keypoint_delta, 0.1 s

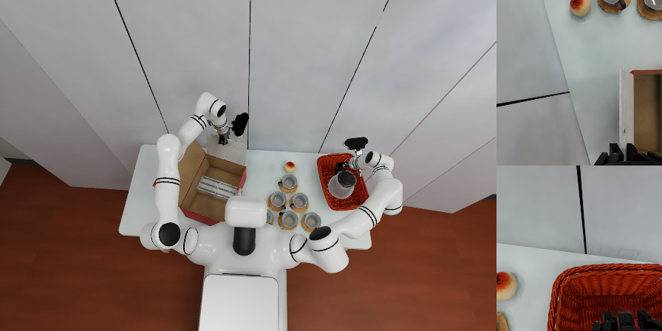R 456 1209 626, -7 91 42, 99 1 14, 33. L -91 1082 683, 7 98 20, -33 21 -92, 11. Camera 1355, 1 89 46, 100 -1 0

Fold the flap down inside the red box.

R506443496498502499506501500 L485499466494499477490508466
